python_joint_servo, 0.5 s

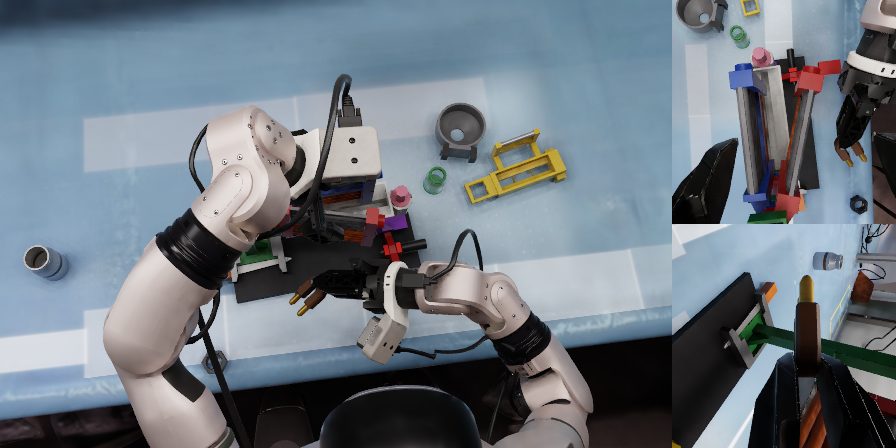R joints -30 -28 20 -14 -36 -38 54, 242 38 140, 20 87 -45, 12 44 89, 12. L joints -118 41 -74 25 -34 54 -89, 307 21 281, -3 -40 -92, -100 -2 5, 82. Camera 86 37 952, 28 -3 -96, -10 -100 0
right.servo_j([-0.516, -0.486, 0.357, -0.239, -0.625, -0.655, 0.936])
right.gripper.move(0.012)
left.servo_j([-2.053, 0.712, -1.286, 0.440, -0.586, 0.950, -1.556])
left.gripper.move(0.082)

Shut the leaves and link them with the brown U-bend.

right.gripper.move(0.000)
left.servo_j([-2.057, 0.579, -1.494, 0.557, -0.625, 0.774, -1.460])
left.gripper.move(0.083)
